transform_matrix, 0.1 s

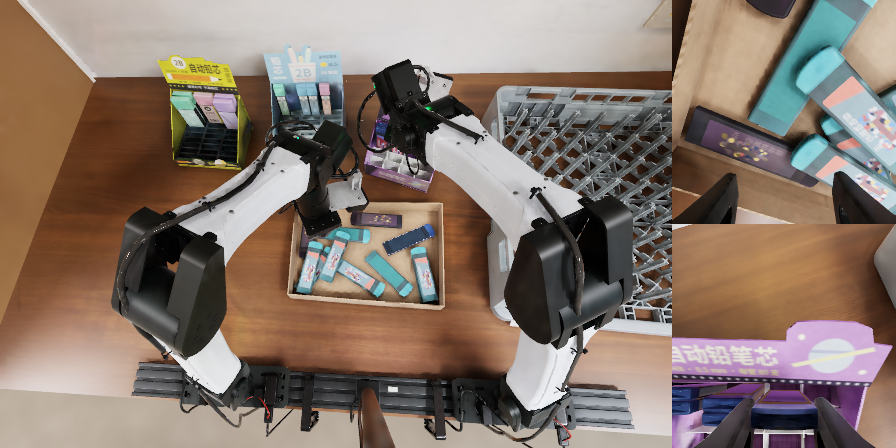R 480 -87 155, 62 -20 -76, -33 -94 -2, 30. L 308 107 78, 0 1 -100, -90 -44 0, 44. Camera 40 10 750, 37 9 -93, 5 -100 -7
right matrix: 0.715 -0.330 0.616 0.480 -0.267 -0.944 -0.197 -0.087 0.646 -0.024 -0.763 0.155; gripper: 0.030
left matrix: 0.442 -0.897 -0.002 0.308 -0.897 -0.442 0.013 0.107 -0.013 -0.004 -1.000 0.078; gripper: 0.044

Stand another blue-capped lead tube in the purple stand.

right matrix: 0.716 -0.341 0.609 0.482 -0.276 -0.940 -0.202 -0.086 0.641 -0.023 -0.767 0.150; gripper: 0.020
left matrix: 0.442 -0.897 -0.002 0.308 -0.897 -0.442 0.014 0.107 -0.014 -0.005 -1.000 0.078; gripper: 0.043
